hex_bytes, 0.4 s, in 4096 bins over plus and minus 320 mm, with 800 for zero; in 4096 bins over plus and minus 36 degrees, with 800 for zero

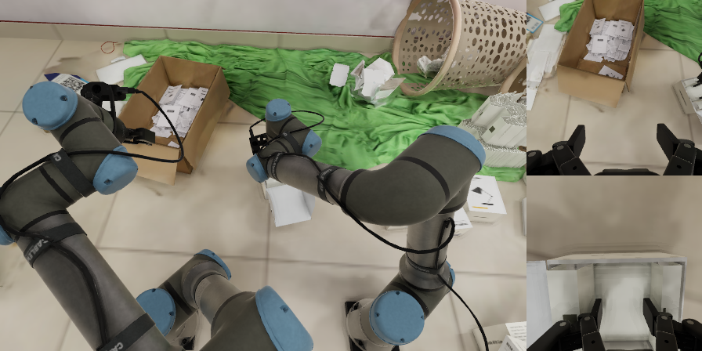R 49 970 634, 0 100 0, -22 0 98, 54. L -333 624 486, 1 88 47, 100 -2 0, 88. Camera 1048, 0 85 53, 100 0 0

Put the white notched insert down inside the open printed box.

805802899800800800002800800800800800800000
